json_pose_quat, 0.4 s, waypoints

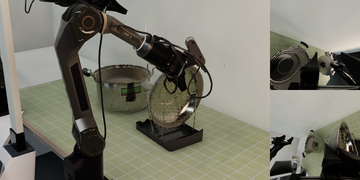R 358 -221 229, 64 66 -39, 11 -58 -81, 13. L 414 121 334, 69 -62 -37, -11 -60 79, 70. Camera -413 -1005 584, 58 73 -36, 78 -62 0
{"right": {"position": [0.358, -0.221, 0.229], "rotation": [0.443, -0.826, 0.112, -0.330], "gripper": 0.013}, "left": {"position": [0.414, 0.121, 0.334], "rotation": [0.430, 0.820, 0.119, 0.358], "gripper": 0.070}}

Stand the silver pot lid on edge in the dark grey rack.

{"right": {"position": [0.355, -0.226, 0.218], "rotation": [0.439, -0.829, 0.111, -0.328], "gripper": 0.000}}
